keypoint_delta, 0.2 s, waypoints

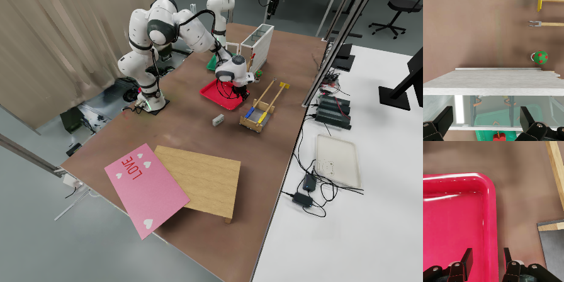R 197 807 966, 18 95 24, 76 2 -65, 44. L 415 462 1426, 0 100 1, -52 1 -85, 87. Camera 864, -2 81 59, 100 2 0

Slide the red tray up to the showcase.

R507528502505501496499499504 L499500500499500496503499504
